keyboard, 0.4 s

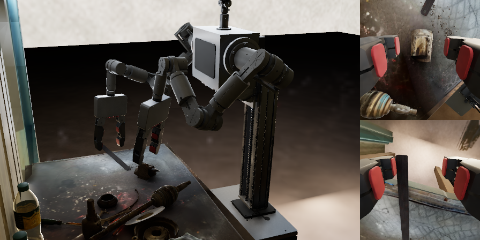R -392 854 1929, -7 100 -4, 81 8 58, 106. L -157 748 1576, -20 97 13, 55 0 84, 106. Base. Camera 856, 0 34 94, 100 0 0

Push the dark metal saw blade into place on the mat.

R> d31 r1 s5 e12 l1
